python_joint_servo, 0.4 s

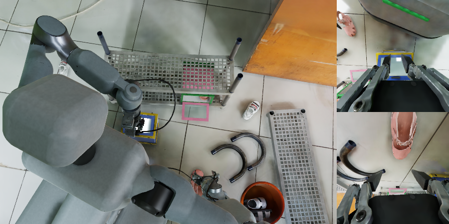R joints -65 8 -43 106 -124 -2 -14, 186 -348 109, 38 23 -90, -52 86 0, 82. L joints -11 -59 79 -121 7 22 69, 181 14 277, -22 -9 -97, -35 94 0, 28. Camera 1 -248 1521, 26 13 -96, 46 -89 0
right.servo_j([-1.141, 0.147, -0.757, 1.847, -2.162, -0.039, -0.237])
right.gripper.move(0.082)
left.servo_j([-0.192, -1.038, 1.372, -2.115, 0.117, 0.385, 1.205])
left.gripper.move(0.028)

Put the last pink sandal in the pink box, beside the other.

right.servo_j([-1.254, 0.113, -0.849, 1.802, -2.239, -0.200, -0.274])
right.gripper.move(0.090)
